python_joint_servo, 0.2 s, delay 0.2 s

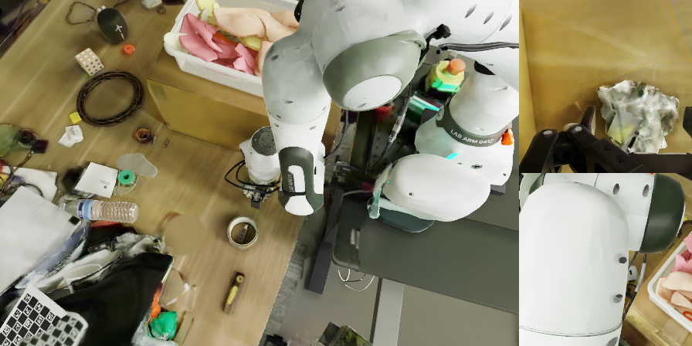R joints 27 63 -1 -126 15 191 11, 403 159 16, 4 -2 -100, -1 100 -2, 82. Camera 293 519 1033, 12 -37 -92, -95 -31 0
arm.servo_j([0.463, 1.093, -0.017, -2.203, 0.263, 3.327, 0.190])
arm.gripper.move(0.082)

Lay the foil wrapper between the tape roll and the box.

arm.servo_j([0.539, 0.815, -0.057, -2.378, 0.295, 3.216, 0.202])
